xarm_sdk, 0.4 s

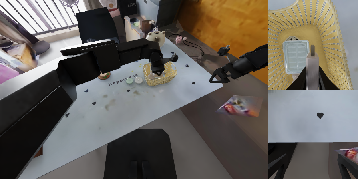R 474 -385 155, 16 7 -98, 40 -92 0, 81. L 575 -126 82, 0 -35 -94, -100 1 0, 17. Base. Camera 217 24 502, 50 2 -87, -1 -100 -2
right.set_servo_cartesian([474.0, -385.3, 154.8, -179.7, -10.1, 23.5])
right.set_gripper_position(692)
left.set_servo_cartesian([574.7, -125.7, 82.1, -179.8, -20.7, -90.8])
left.set_gripper_position(148)
base.move(0.0, 0.0, 0.0)

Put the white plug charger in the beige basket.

right.set_servo_cartesian([470.6, -393.4, 155.1, -179.7, -10.1, 24.7])
right.set_gripper_position(697)
left.set_servo_cartesian([575.9, -127.1, 69.6, -179.8, -20.7, -90.8])
left.set_gripper_position(0)
